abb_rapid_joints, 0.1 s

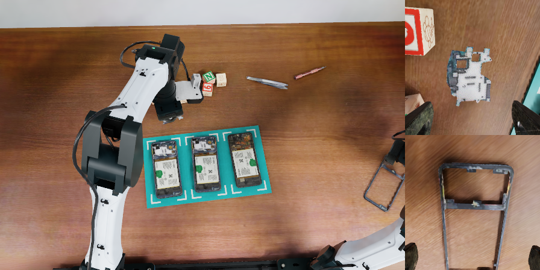R joints -47 108 75 -56 0 -9, 239 -497 65, 0 -1 -100, -60 -80 1, 88. L joints -17 136 114 -68 0 59, 438 117 48, -1 0 -100, -97 -25 1, 61. Camera 37 46 907, 35 -3 -94, -3 -100 1
T_ROB_R: MoveAbsJ [-46.6,108.4,74.9,-55.7,0.0,-9.2], vmax, fine, tool0;
T_ROB_R: g_MoveTo 87.6;
T_ROB_L: MoveAbsJ [-17.2,135.6,114.0,-68.3,-0.3,58.7], vmax, fine, tool0;
T_ROB_L: g_MoveTo 61.4;

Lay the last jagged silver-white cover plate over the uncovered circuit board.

T_ROB_R: g_MoveTo 88.4;
T_ROB_L: MoveAbsJ [-17.2,136.4,112.9,-66.1,-0.3,58.6], vmax, fine, tool0;
T_ROB_L: g_MoveTo 62.0;
